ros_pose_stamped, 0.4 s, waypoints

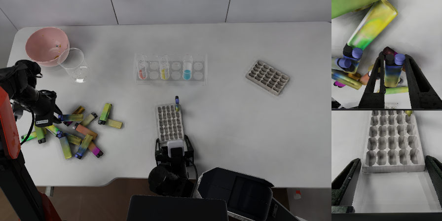R 277 10 15, 92 14 -36, 14 -99 -1, 77. L 343 367 33, -1 -19 -98, 100 7 -2, 22. Camera 8 -15 868, 40 5 -92, 3 -100 -4
right_pose: {position: {x: 0.2769, y: 0.0095, z: 0.0147}, orientation: {x: -0.823, y: -0.056, z: -0.564, w: 0.045}}
right_gripper: {position: 0.0775}
left_pose: {position: {x: 0.3428, y: 0.3668, z: 0.0327}, orientation: {x: 0.677, y: 0.730, z: -0.074, w: 0.064}}
left_gripper: {position: 0.0220}

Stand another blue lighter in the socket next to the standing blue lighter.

right_gripper: {position: 0.0660}
left_pose: {position: {x: 0.3444, y: 0.3675, z: 0.0647}, orientation: {x: 0.677, y: 0.730, z: -0.066, w: 0.070}}
left_gripper: {position: 0.0000}
